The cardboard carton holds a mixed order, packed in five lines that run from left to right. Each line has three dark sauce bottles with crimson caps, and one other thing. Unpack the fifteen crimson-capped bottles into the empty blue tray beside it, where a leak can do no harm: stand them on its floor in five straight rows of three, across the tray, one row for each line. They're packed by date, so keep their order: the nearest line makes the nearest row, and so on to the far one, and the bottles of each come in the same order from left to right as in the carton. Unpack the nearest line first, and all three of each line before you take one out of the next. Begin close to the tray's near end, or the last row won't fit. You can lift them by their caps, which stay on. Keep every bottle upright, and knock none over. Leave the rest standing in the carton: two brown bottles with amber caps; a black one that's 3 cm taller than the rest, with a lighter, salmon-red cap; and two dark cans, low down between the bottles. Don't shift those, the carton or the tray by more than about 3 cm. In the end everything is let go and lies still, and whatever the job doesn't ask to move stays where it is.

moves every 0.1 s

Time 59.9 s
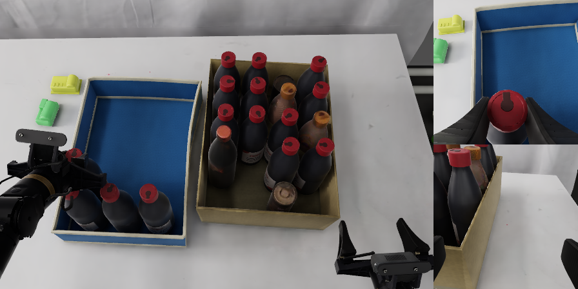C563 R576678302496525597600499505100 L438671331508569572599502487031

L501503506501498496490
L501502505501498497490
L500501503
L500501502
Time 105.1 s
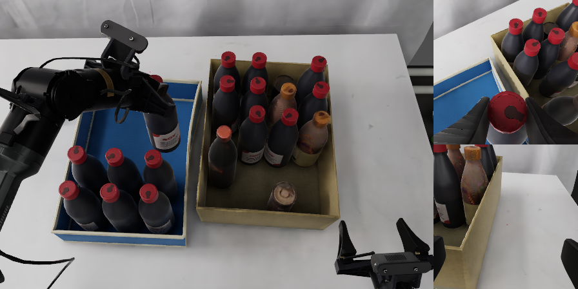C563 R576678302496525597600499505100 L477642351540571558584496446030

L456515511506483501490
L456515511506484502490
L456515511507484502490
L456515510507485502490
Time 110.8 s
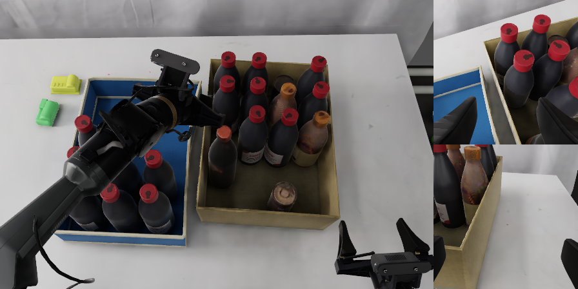C563 R576678302496525597600499505100 L496654355533565568591498459054

L537523494492506506500
L537525492493506507500
L536527491493506507500
L523526491493504506500
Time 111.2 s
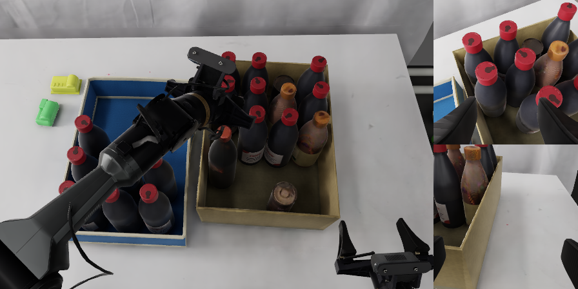C563 R576678302496525597600499505100 L510655356537566565587498451054

L519527491493503506500
L517527491494503506500
L517527491494503506500
L513527491494502507500
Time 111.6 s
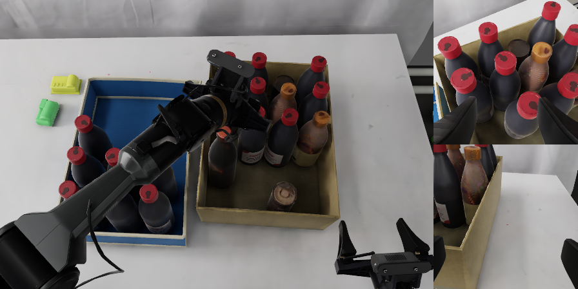C563 R576678302496525597600499505100 L517657355540566563585498448054

L510525492494502507500
L507525492494501507500
L505525493494501506500
L505525493494501506500
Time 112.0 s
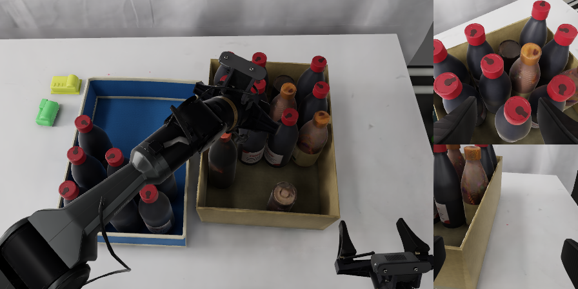C563 R576678302496525597600499505100 L521658355541567562584498446054

L504525493494501506500
L504524492494501506500
L505524492494501506500
L502523492494501506500
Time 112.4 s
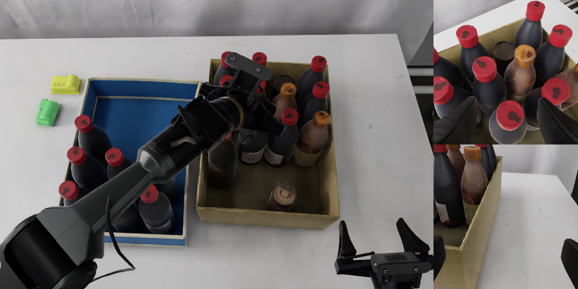C563 R576678302496525597600499505100 L524659355542567562583498445054

L499523492494500507500
L496523492494500507500
L496522493494500507500
L495522493495499506500
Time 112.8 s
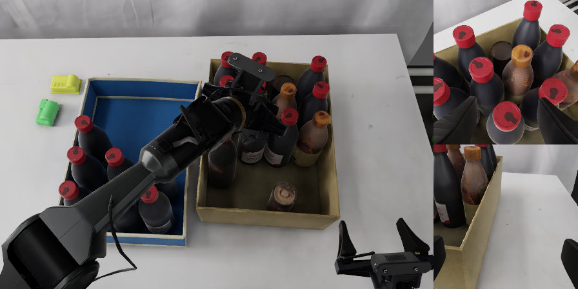C563 R576678302496525597600499505100 L525659355542567561583498445054

L495522493495499506500
L496520494495499505500
L496514496496500504500
L497508498498500503500
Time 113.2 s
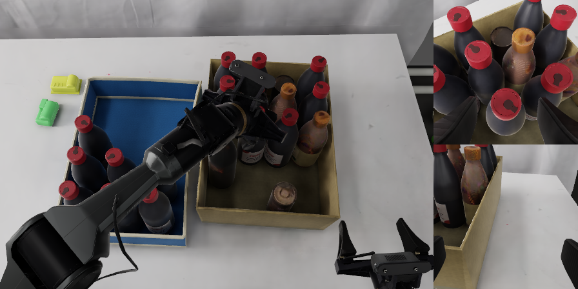C563 R576678302496525597600499505100 L524664353539572558583499445054

L498503499
hold
hold
hold
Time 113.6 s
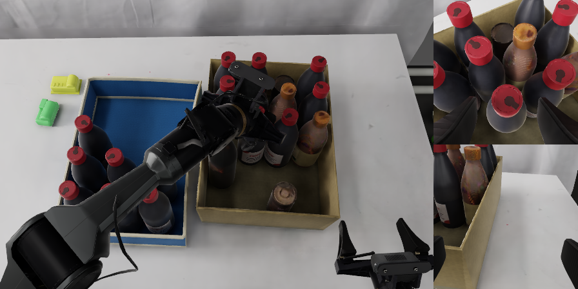C563 R576678302496525597600499505100 L524665353538572557583500445054

hold
L502504503
L504508505
L505510507
L505506506
L505503506
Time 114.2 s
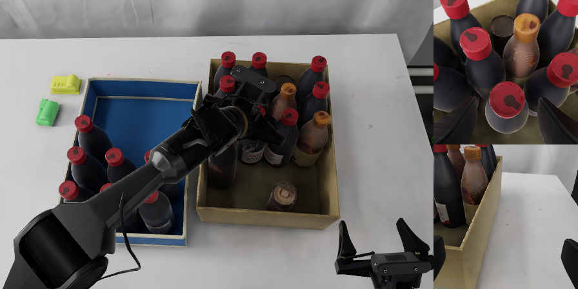C563 R576678302496525597600499505100 L524669354537574556583500445054

L506501506502500498500
L506501507502500497500
L506502507502500498500
L506502507502500498500
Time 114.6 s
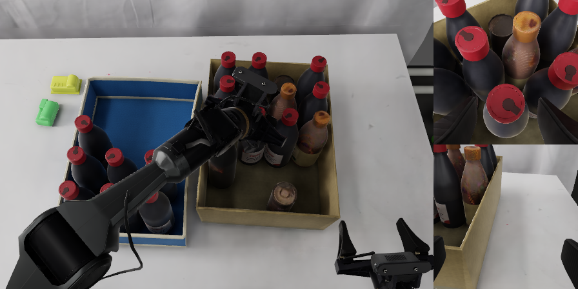C563 R576678302496525597600499505100 L525671355537574556583500445054

L505500506502500498500
L504498505502500498500
L503498504
L503497503
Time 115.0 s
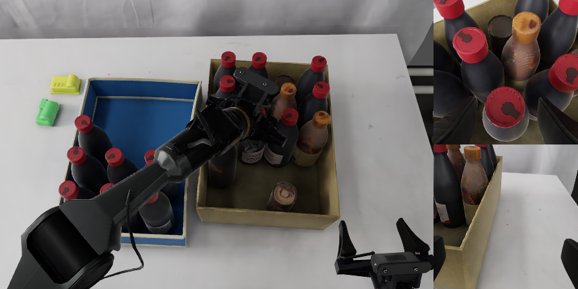C563 R576678302496525597600499505100 L525672355537573557583501444054

L503497503
L503497503
L502497503
L502497502
L501497501
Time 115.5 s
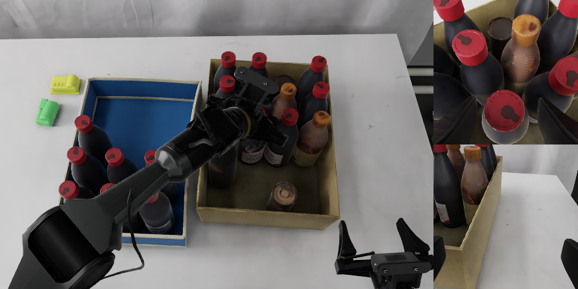C563 R576678302496525597600499505100 L526672356538573557583500444054

L501497501
L500498500
hold
hold
hold
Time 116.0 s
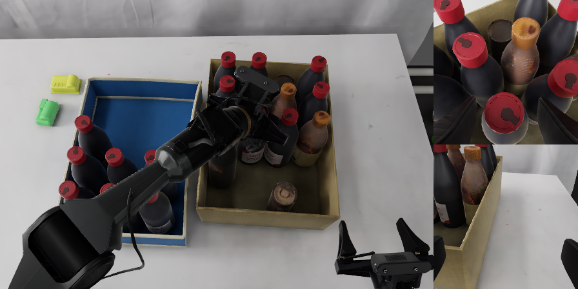C563 R576678302496525597600499505100 L526671356538572558583500445054

L500500500500500500460
L500500500500500500460
L500500500500500500461
L500500500500500500470
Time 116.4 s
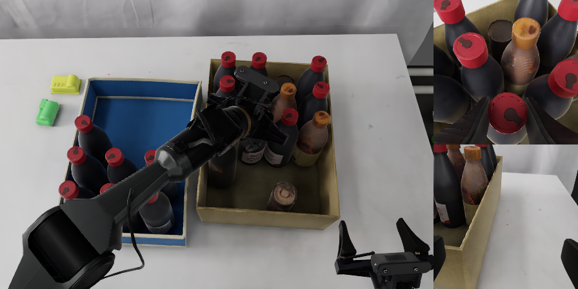C563 R576678302496525597600499505100 L526671356538572558583500445031

L500500500500500500470
L500500500500500500470
L500492500
L501485500501500499490
L500478500
L499471499
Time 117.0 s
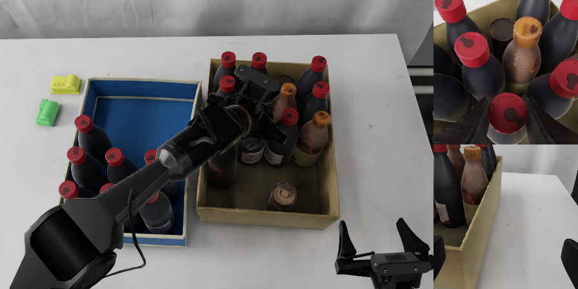C563 R576678302496525597600499505100 L526671356537574557584501445031

L499472499
L501474500503501497490
L503475502504501496490
L503476502504501495490
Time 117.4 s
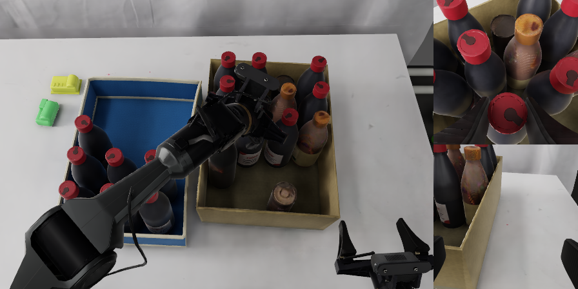C563 R576678302496525597600499505100 L525670355535575556584501445031

L503476502504501495490
L502479502504501496490
L502481502504500496490
L501486502503500497490
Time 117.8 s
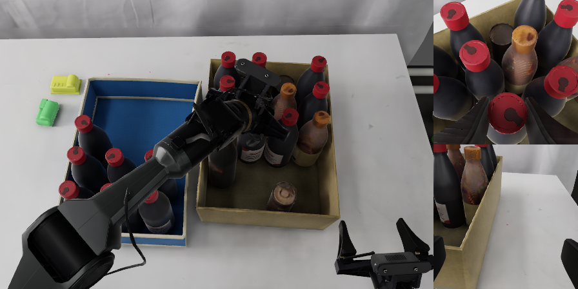C563 R576678302496525597600499505100 L526666355538573557583500445031

L501492502
L500497502
L500500501
hold
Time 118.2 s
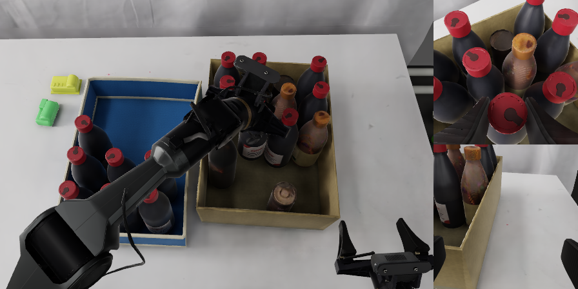C563 R576678302496525597600499505100 L526664356539572558583500445031

hold
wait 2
L497487498
L494474497500499501490
L488458497500497500490
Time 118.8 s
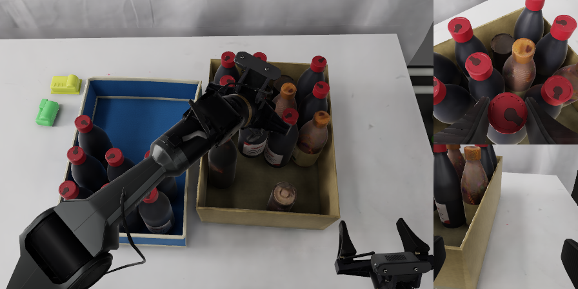C563 R576678302496525597600499505100 L526660356538571559584500445031

L483447496500496500490
L479449497500496500490
L477456497499496501490
L474466499499496501490
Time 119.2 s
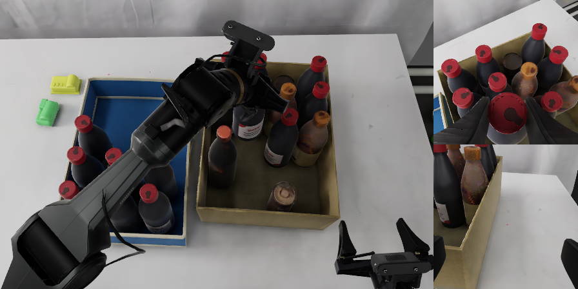C563 R576678302496525597600499505100 L520642356537569562586500449031

L471472500498497501490
L467479501498497502490
L463482502498497502490
L460488501498496502490
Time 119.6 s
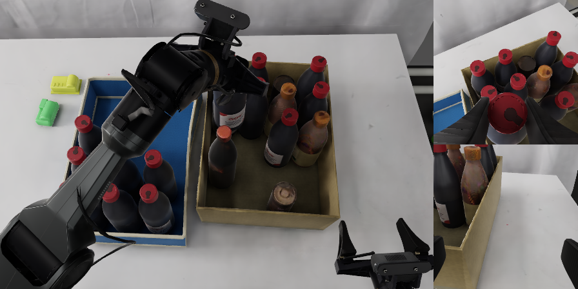C563 R576678302496525597600499505100 L509633357535569564588500452031

L458493500497496501490
L458502498496496502490
L458509497496496502490
L461516496496497502490
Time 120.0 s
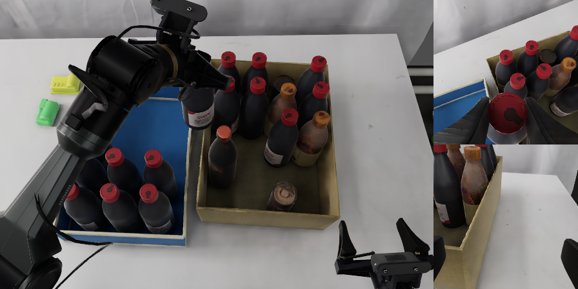C563 R576678302496525597600499505100 L494632356530571564591501458031

L463519497497497501490
L466523497498497500490
L468526497499496500490
L470529497500496499490
